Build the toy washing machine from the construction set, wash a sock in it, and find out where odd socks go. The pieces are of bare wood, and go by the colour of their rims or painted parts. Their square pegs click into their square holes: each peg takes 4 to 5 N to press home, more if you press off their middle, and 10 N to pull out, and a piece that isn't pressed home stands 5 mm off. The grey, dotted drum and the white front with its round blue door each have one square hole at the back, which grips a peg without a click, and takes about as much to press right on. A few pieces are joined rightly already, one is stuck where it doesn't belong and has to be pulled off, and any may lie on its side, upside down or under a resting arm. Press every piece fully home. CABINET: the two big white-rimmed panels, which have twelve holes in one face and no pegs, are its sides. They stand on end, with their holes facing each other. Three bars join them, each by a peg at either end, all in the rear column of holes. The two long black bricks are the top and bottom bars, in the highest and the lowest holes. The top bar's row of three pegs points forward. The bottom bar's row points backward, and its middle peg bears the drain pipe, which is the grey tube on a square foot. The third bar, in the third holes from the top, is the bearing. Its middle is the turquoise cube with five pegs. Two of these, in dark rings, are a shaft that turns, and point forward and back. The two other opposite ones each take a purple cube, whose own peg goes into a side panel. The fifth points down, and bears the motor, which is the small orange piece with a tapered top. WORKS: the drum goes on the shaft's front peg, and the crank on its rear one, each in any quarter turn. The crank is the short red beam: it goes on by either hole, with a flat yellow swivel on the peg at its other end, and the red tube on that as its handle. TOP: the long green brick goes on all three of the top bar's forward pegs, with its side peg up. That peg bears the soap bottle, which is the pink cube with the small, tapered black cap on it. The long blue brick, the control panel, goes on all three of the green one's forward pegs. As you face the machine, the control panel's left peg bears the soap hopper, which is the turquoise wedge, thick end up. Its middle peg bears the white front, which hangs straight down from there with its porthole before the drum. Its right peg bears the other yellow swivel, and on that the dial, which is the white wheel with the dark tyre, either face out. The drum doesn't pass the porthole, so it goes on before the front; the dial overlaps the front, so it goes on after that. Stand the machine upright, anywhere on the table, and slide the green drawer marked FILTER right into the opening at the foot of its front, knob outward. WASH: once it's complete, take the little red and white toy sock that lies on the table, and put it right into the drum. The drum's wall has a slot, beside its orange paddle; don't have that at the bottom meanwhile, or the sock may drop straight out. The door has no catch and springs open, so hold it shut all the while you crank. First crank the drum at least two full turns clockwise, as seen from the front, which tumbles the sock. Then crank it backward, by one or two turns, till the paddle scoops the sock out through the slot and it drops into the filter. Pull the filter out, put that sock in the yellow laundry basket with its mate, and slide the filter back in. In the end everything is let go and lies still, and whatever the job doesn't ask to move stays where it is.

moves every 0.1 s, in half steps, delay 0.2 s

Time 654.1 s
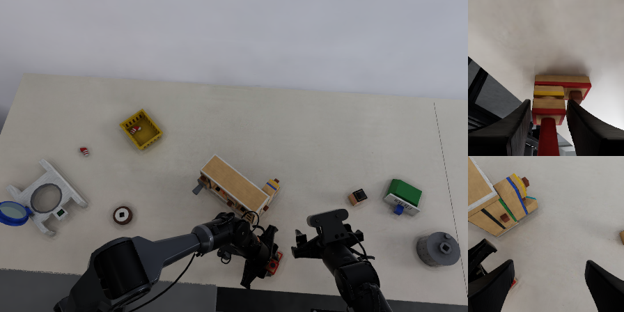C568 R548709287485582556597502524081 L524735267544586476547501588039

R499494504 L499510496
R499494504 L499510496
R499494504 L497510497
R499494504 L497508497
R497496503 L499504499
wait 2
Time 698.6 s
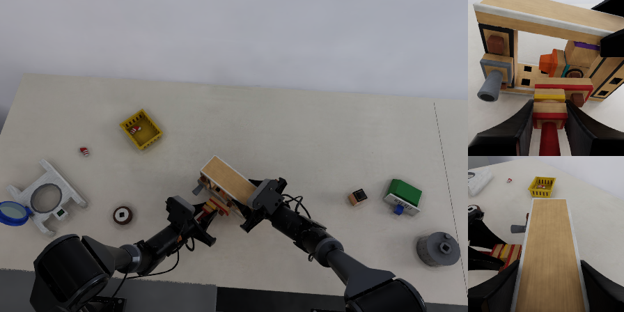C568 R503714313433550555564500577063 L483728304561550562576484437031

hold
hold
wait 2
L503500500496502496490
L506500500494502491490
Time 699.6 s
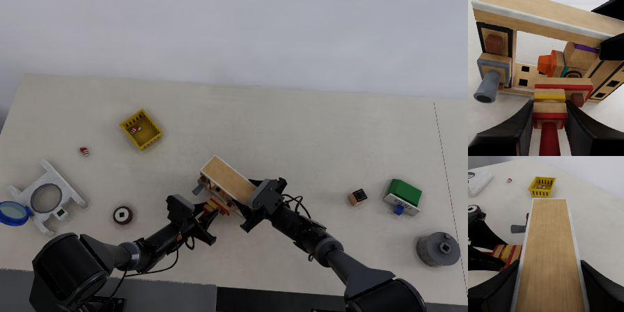C568 R503714313433550555564500577063 L484728304563550560575479437031

L504500504
L504500504
L504500504
L504502504
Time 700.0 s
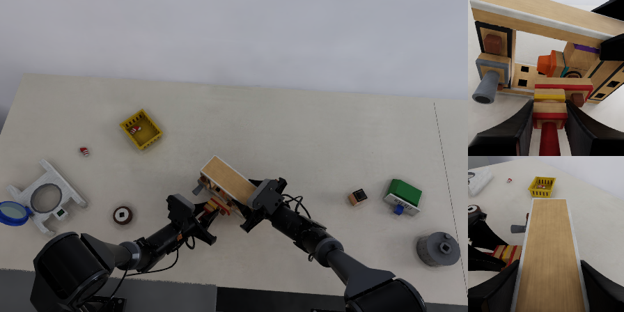C568 R503714313433550555564500577063 L484728305564549559575479437031

L504502504
L504502507
L504502507
L504502507
L504500507
L503498503
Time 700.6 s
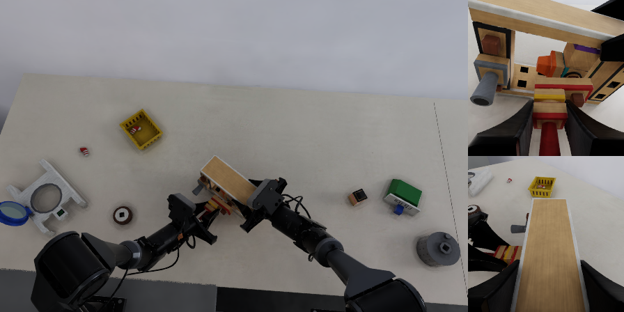C568 R503714313433550555564500577063 L484729305564549559575479437031

L503500503
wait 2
R497504494500498500490 L506490509503498497490
R492508489499496499490 L511482517504498493490
R492510486 L514474523507496490490
R492514483497494497490 L515468527509496489490
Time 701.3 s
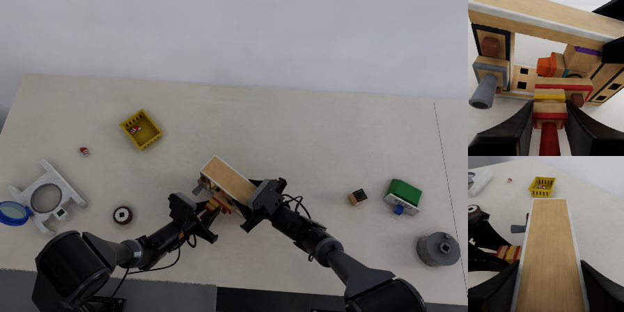C568 R503714313433550555564500577063 L485729306564549559575479437031

R489514483497494497490 L518464530510496487490
R488514481497494497490 L519460534512494486490
R488516479497492497490 L521456536512494483490
R488516479497492497490 L519456531512496483490
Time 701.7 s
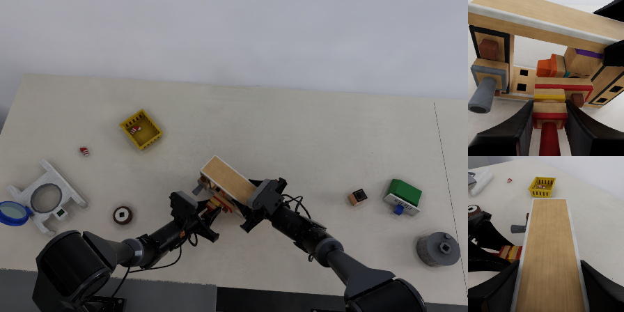C568 R503714313433550555564500577063 L486729307564550559575479437031

R486518477496492496490 L518452533513494482490
R483520474496490496490 L521448536514494480490
R483522471496490496490 L523444539514494480490
R483522471496490496490 L525442543516494479490
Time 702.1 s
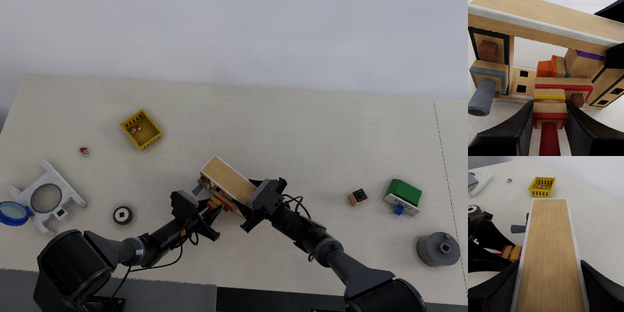C568 R503714313433549555564500577063 L486729307564549559575479437031

R483522471496490496490 L523442541516494479490
R482522470496488496490 L522442540516494479490
R482522470496488496490 L523442539517494480490
R482522470496488496490 L523442539517494480490
R482522470496488496490 L523442539517494480490
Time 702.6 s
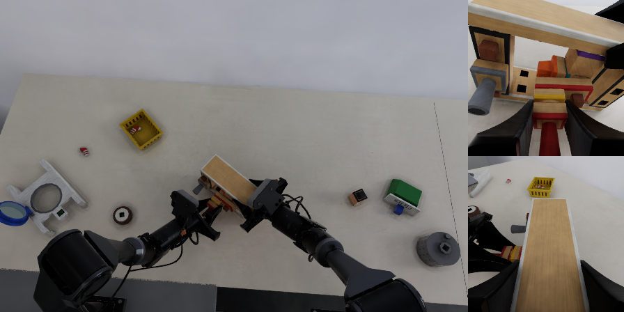C568 R503714313433549556564500577063 L486729307564549559575479437031

R482522470496488496490 L523442539517494480490
R482522470496488496490 L523442539517494480490
R482522470496488496490 L523442539517494480490
R488516479497492497490 L519456529513496485490
R492510486497494497490 L515466519510498487490
R493508490500494497490 L513474513507500490490
R497504494500496497490 L511480509507500493490
R497502497501498499490 L510486504506500494490
R499502499 L508488503504500496490
R500502500 L504492501503500497490
R501500501501500499490 L503496500
R503500503 L500500497500500500490
R504498504 L499506493
R504498504 L499506493
L500504494
L499504496499502501514
R501498504 L499504496499502501508
R501498504 L499504496499500501506
R501498504 L500504494
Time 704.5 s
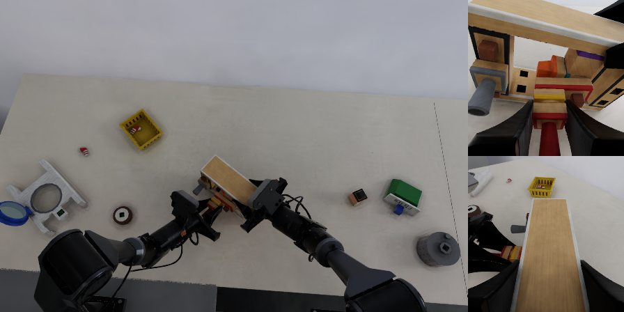C568 R503714313433549555564500577063 L486729307564549559575478437036

R501498504 L499504496
R501498504 L499504496
R501498504 L497504497
L499504496
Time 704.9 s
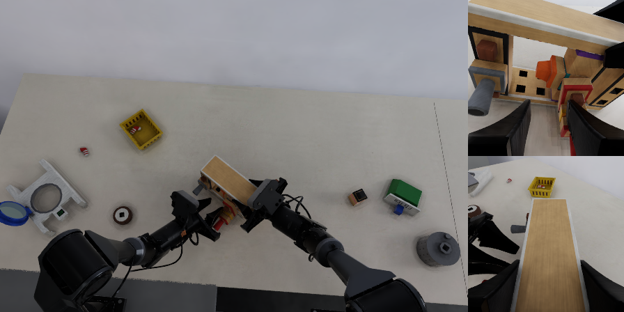C568 R503714313433549555564500577063 L486729307564549559575478437039

L497504497
L497504497
L497504497
L497504497
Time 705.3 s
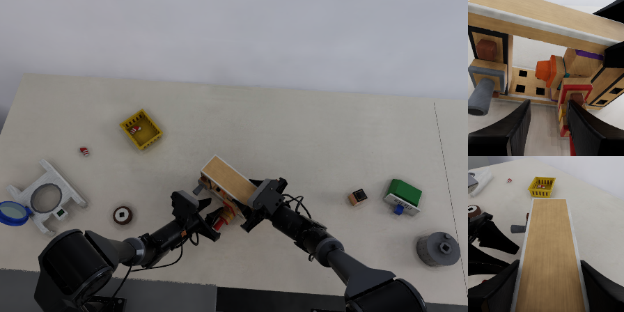C568 R504714313433550555564501577063 L486729307564549559575478437039

L497504497
L497504497
L497504497
L497504497
L499502499
hold
L497502497
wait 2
L486494491
L473486484
L466478477
L465476473
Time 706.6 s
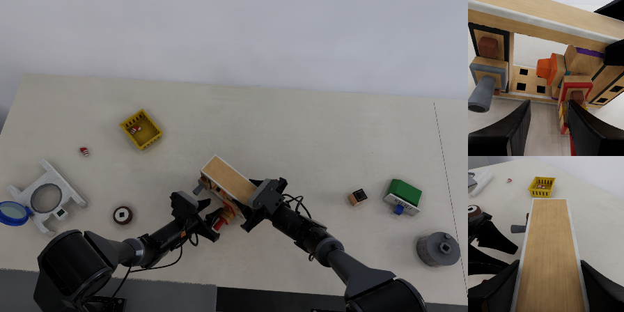C568 R504714313433550555564501577063 L485729306564550559575478438039

L478484480
L480486483
L480484483
L479484481
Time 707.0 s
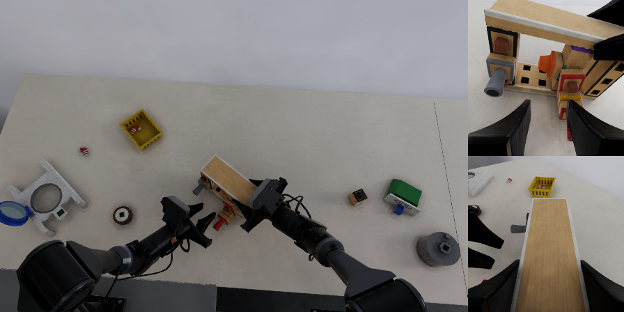C568 R504714313433550555564501577063 L481726302563550559575479437039

L485490487
L487492490
L489492491
L487490490
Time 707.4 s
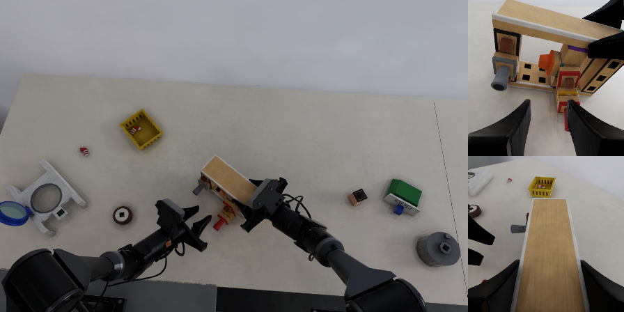C568 R504714313433550555564500577063 L478723300564550559575479437039

L486490488
L485492487
L487494490
L492496494
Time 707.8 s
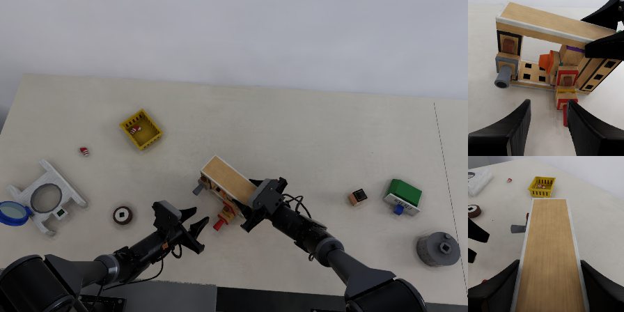C568 R504714313433550555564500577063 L477722298564550559575479437039

L496498499
hold
hold
L481488515500494506500
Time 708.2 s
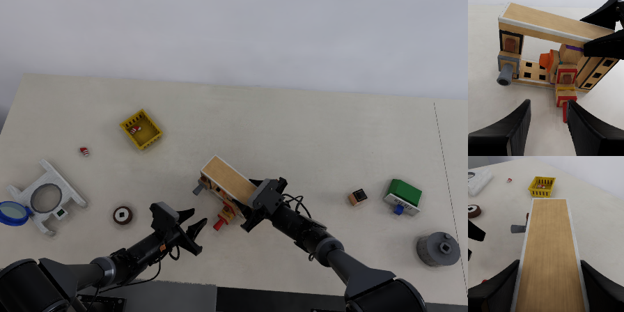C568 R504714313433550555564500577063 L476721298564550559575479437039

L466478531500488511500
R499468499501500501490 L436468537497482523500
R496438499 L416464537494478531500
R501410504500506506490 L396462522487476535500
R505388511501510510490 L390460507481478535500
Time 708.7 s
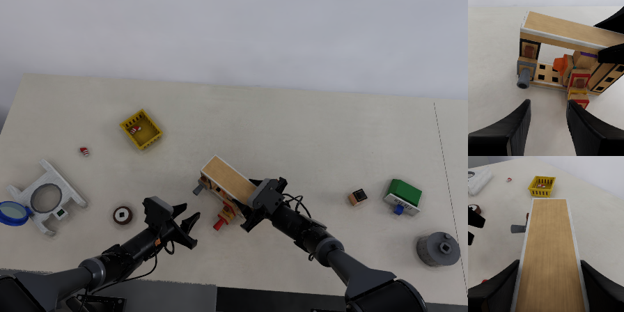C568 R504713313434551555564500577063 L469718301556555563581483443039

R516392534501522521490 L386458483478480532500
R526402553500534531490 L386456466477482531500
R536416560498540535490 L400460452478486527500
R543426561498544535490 L417464446478490521500
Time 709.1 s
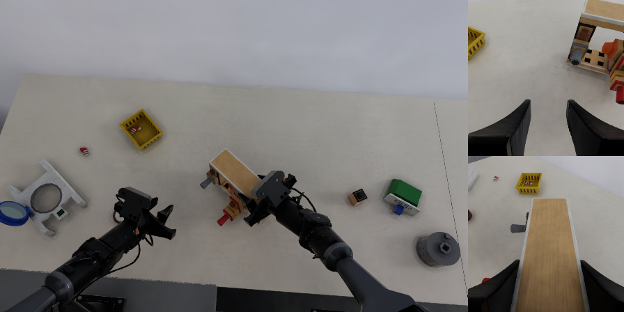C568 R509707315442557558573505568063 L451711302536569563590494456039

R547424560499546537490 L450478462487494513500
R547422560501546538490 L476488481493498507500
R549422556501546541490 L493492496
R550424554502546540490 L500492503
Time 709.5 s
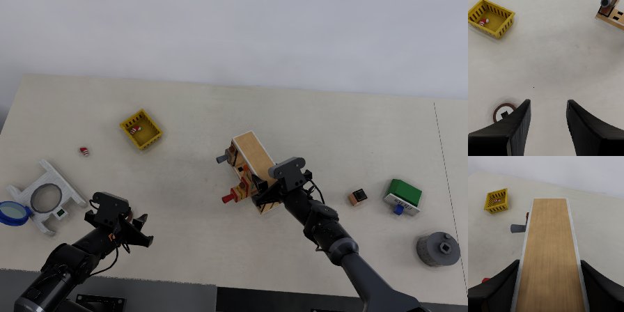C568 R519703324454556569588517544063 L438706295524579557593499463039

R552426550504546541490 L500492506
R553426549504546541490 L500492506
R554428545504546541490 L500492506
R555430542505546543490 L501492504
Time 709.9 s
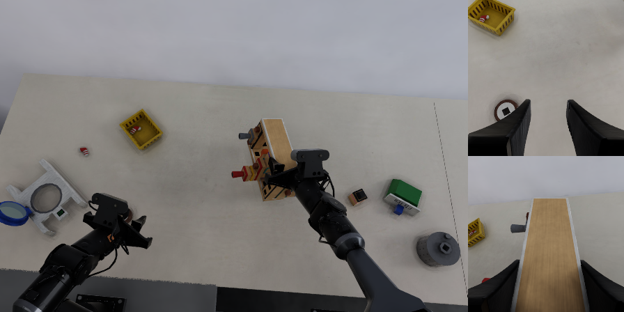C568 R531700331469555577594532514063 L438706294523579556593499463039

R555432539506544541490 L501492504
R555434536508544543490 L501492504
R555436533508544543490 L501492504
R553436529508542543490 L500492506
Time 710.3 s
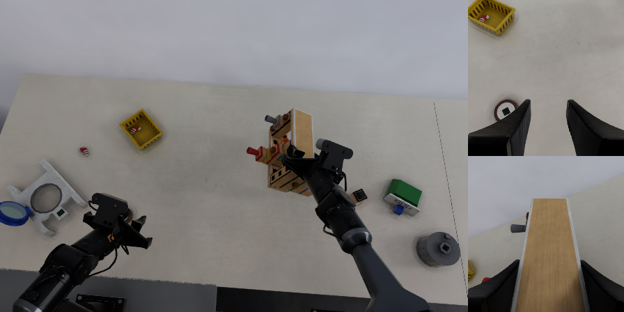C568 R543698335485556581587546484063 L438706294523579556593499463039

R551440526508542543490 L501494504
R548440523509542544490 L500494503
R546444522509540544490 L500494503
R545444520511540543490 L500494503
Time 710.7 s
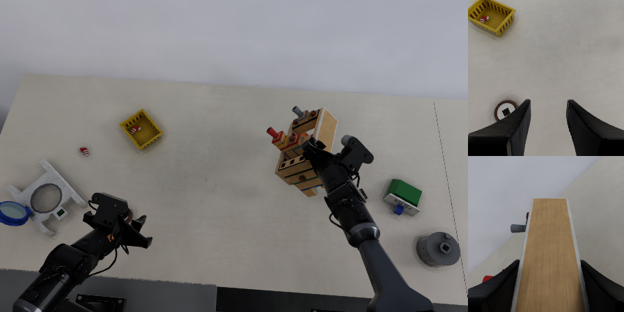C568 R555697337499560580569558457063 L438706294523579556593499463039

R542446518509540541490 L501494504
R541448516512540541490 L501494504
R539450515512542541490 L500496503
R537452515512542544490 L500496503
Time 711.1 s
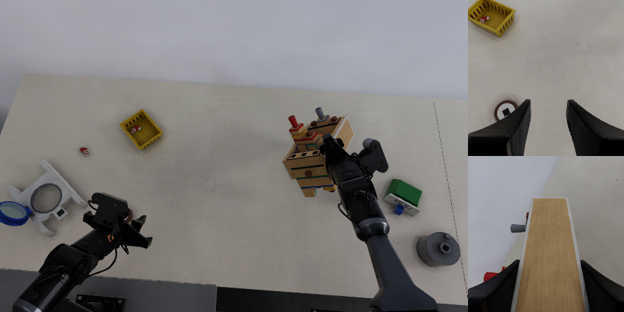C568 R563698335507567574544565437063 L438705295523579557593499463039

R534454512512542544490 L500496503
R531456512512542544490 L500496503
R528458512511542543490
R528460512511544543490 L500496503
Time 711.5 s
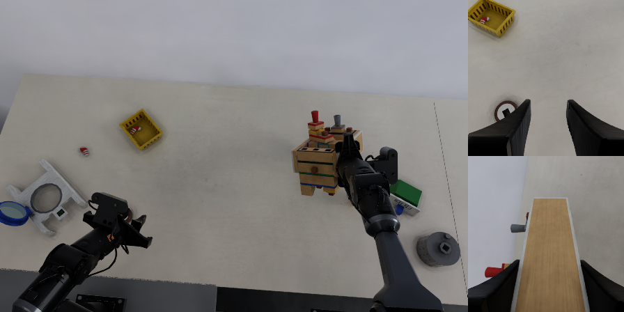C568 R570700333510574566513565425063 L438705295523579557593499463039

R525460512511544543490
R521462513511544543490
R518462513511542543490
R517464514511542543490
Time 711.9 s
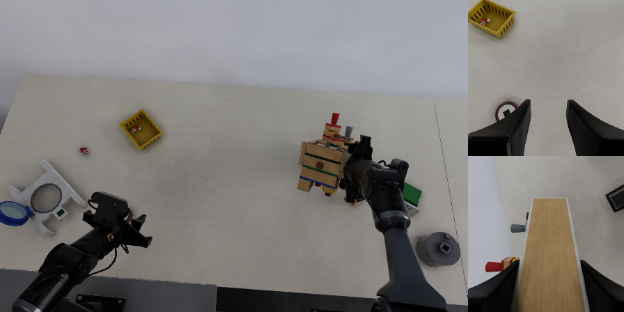C568 R574702329509581557480558421063 L438705295523579557593500462039

R514464517508542543490
R512466519508542543490
R508466520506542544490
R508466520506542544490
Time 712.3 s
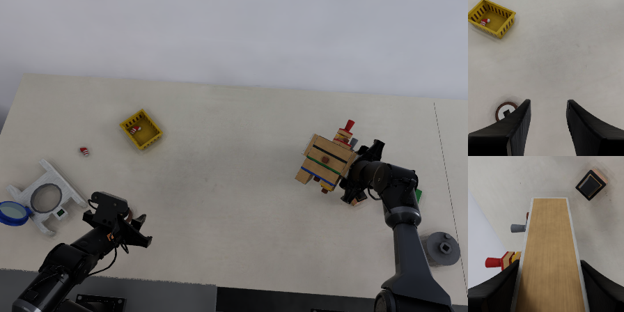C568 R575704326502587549451544425063 L438705295523579557593500462039

R505466523506540544490
R505466526505540543490
R504464527505536543490
R504462527505534540490
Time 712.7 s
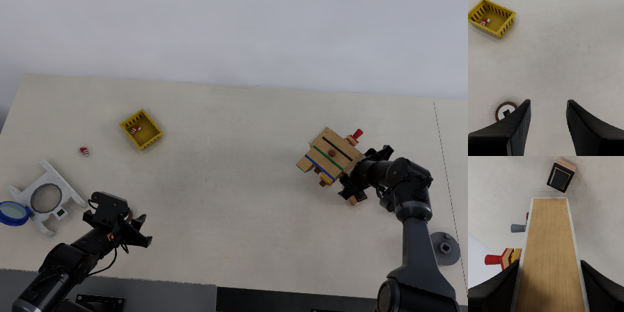C568 R575705325490590543427523435063 L438705295523579557593500462039

R504472527507530533490
R504486527508526528490
R504484527511518517490
R507478527513512510490
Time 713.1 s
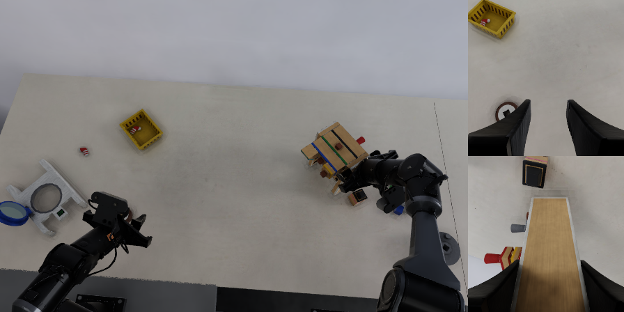C568 R574706325478589539415502447063 L438705295523579557593500462039

R508472523514508503490
R507468521514508500490
R508468523516508499490
R507468521516506499490
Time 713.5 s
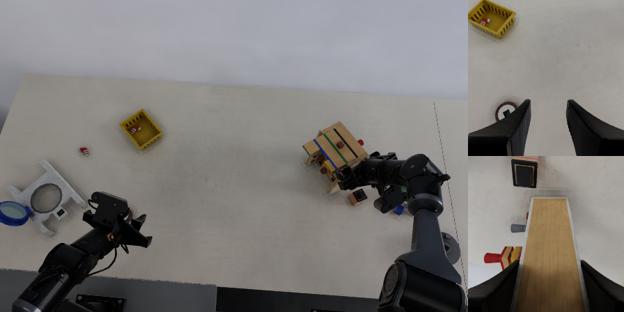C568 R574707326474589539413497451063 L438705295523579557593500462039

R507468521516506499490
R507468521516506499490
R507468521516506499490
R507468521516506499490
R507468521516506499490
R507468521514508500490
R507468521514508500490
R508470520513506499490
R510470519514506497490
R510472519513506496490
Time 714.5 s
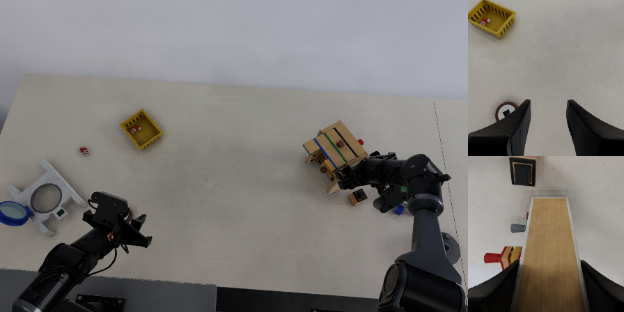C568 R574707326474588539413496451063 L438705295523579557593500462039

R510472519513506496490
R510472519514506497490
R510472519514504497490
R508472517513504496490
R508472517513506496490
R508472517511506497490
R508472517513504496490
R508472517513504496490
R508472517513504496490
R505484520513504496490
R503498520514502495490
R503508520513502496490
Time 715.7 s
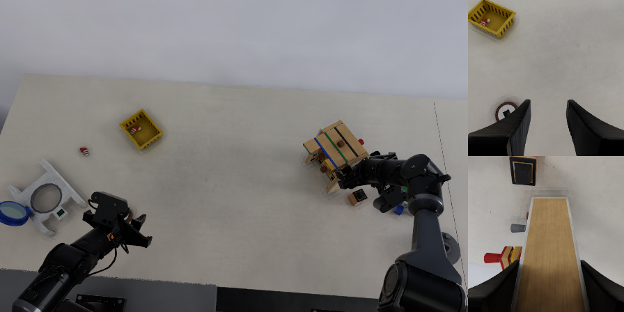C568 R574707326474588540412496452063 L438705295523579557593500462039

R500516517511502497490
R498512513509502497490
R498510513507502499490
R500508511506502497490
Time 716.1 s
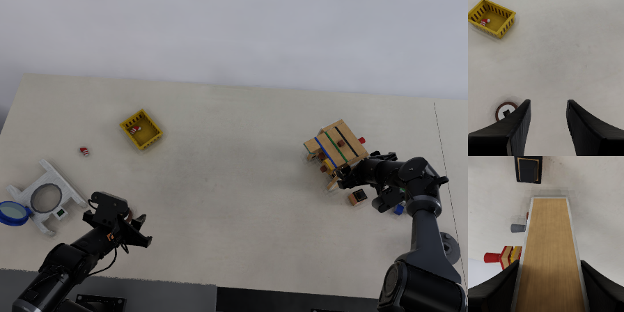C568 R575709328476587544412499453063 L438705295523579557593500462039

R498506510506502497490
R497508506503500500490
R496510501500500500490
R497512500
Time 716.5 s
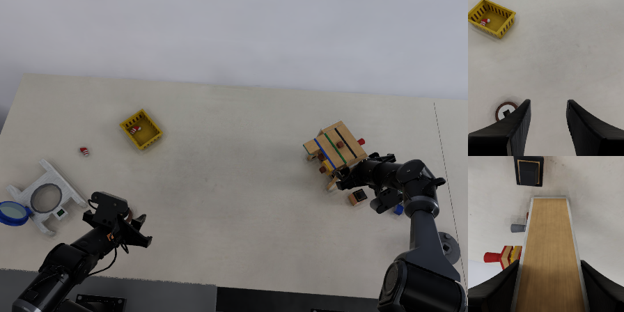C568 R575711328477587544412500453063 L438705295523579557593500462039

R494516497497500500490
R494520494496498501490
R494524491493498501490
R495530489493498501490
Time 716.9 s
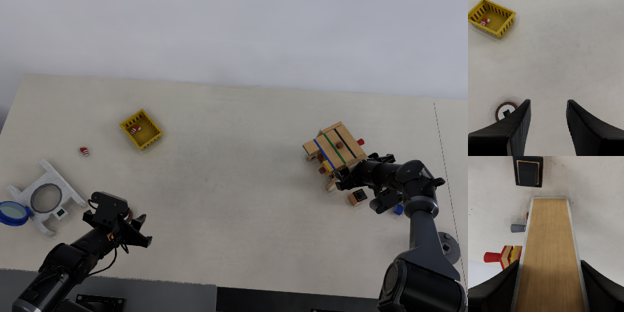C568 R575712328476586544412500453063 L438705295523579557593500462039

R493534487490498501490
R493534487490498501534
R493532487490498501534
R493532487490498501528
R493530487493498501508
R495528489493498501500
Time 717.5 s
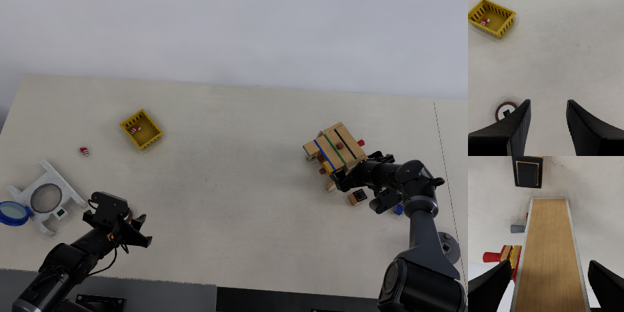C568 R575712328476587544412500453092 L438705295523579557593500462039

R496528487492498500500
R495528489492498500500
R502510482493500501500
R512494475
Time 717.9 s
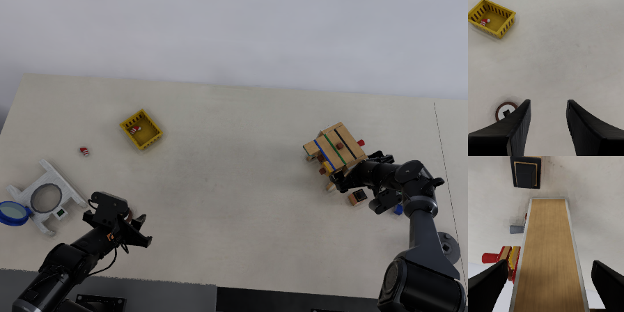C568 R575712328476587544412499453096 L438705295523579557593500462039

R513482470
R515470466
R515468466497500497500
R515468466
R516470468
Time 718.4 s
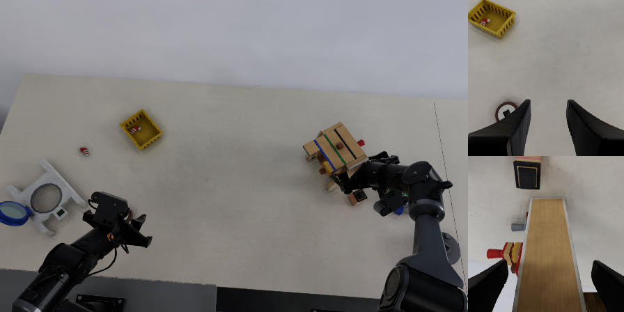C568 R576707325475586544412498453096 L438705295523579557593500462039

R513470468493498498500
R512484475493498498500
R507498482493500498500
R506510486494500497500
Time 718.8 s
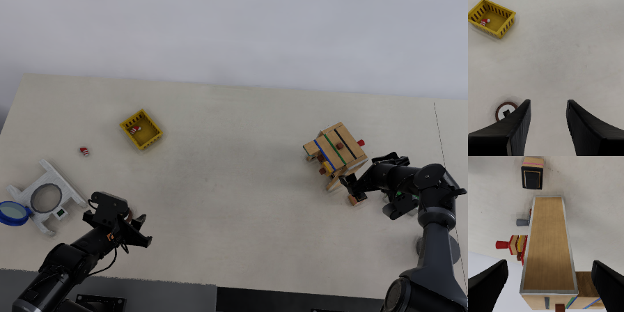C568 R578700322476586545412499453096 L438705295523579557593500462039

R506512489
R504512490
R504514490
R504514490
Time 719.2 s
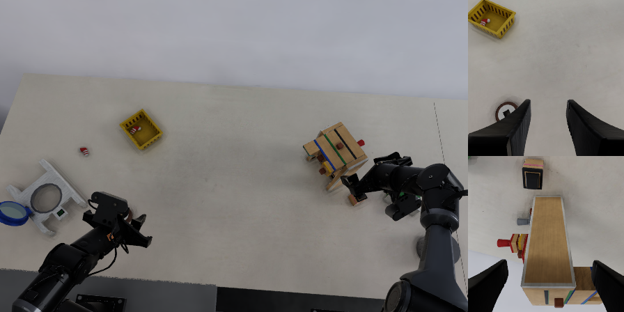C568 R578699321476586545412499453096 L438705295523579557593500462039

R504514490
R504514490
R504514490
R503512492
R502510493
R500508494
R499508496
R499508496
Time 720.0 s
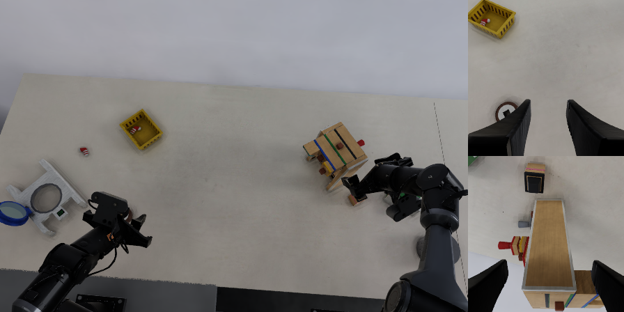C568 R579700321477587543412500453096 L438705295523579557593500462039

R499508496
R499506496
R500506497
R500506497
R500506497
R500506497
R500506497
R500506497
R500504497
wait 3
R517498500506488492500
R533494499512476480500
R550504491513462470500
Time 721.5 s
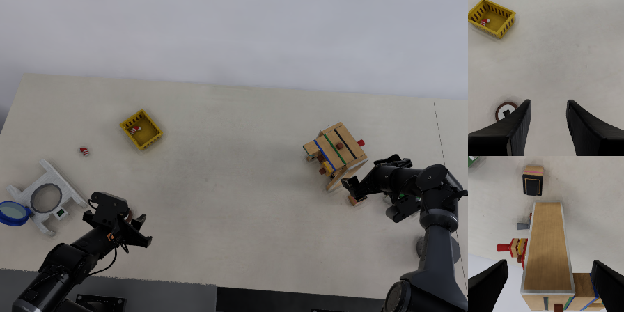C568 R579700320477587543412500453096 L438705295523579557593500462039

R558514482510452465500
R568522473508444459500
R575526469506436455500
R577530464505432453500
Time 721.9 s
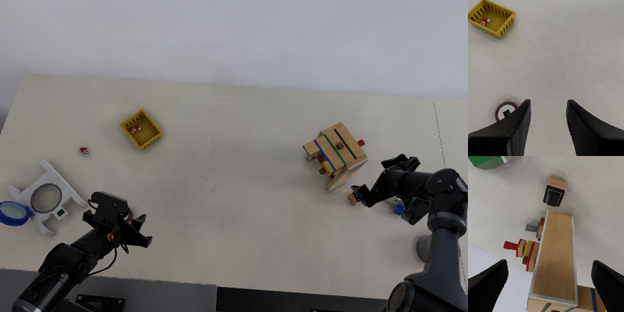C568 R586701317480588544424514437096 L438705295523579557593500462039

R578530463505428453500
R578530460504428455500
R578532454501426455500
R577532450496426456500
